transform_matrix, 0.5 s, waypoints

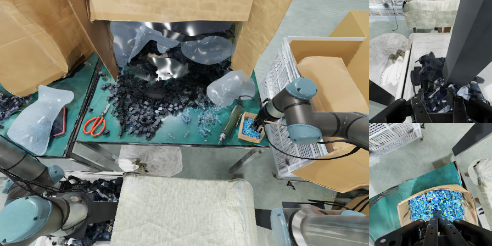R 398 -305 44, 5 13 -99, -91 42 1, 2. L 101 599 -250, 0 -62 -79, -100 0 0, 52. Camera 57 -7 745, 45 4 -89, 4 -100 -2
right matrix: -0.418 -0.907 0.052 0.398 -0.898 0.421 0.128 -0.305 -0.138 0.007 -0.990 0.044; gripper: 0.002
left matrix: 0.003 -1.000 0.003 0.101 -0.786 -0.004 -0.619 0.599 0.619 -0.001 -0.786 -0.250; gripper: 0.052

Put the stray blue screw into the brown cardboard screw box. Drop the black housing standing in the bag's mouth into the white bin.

right matrix: -0.418 -0.907 0.051 0.398 -0.898 0.421 0.129 -0.305 -0.139 0.008 -0.990 0.055; gripper: 0.022
left matrix: 0.003 -1.000 0.003 0.097 -0.785 -0.004 -0.619 0.633 0.619 -0.001 -0.785 -0.145
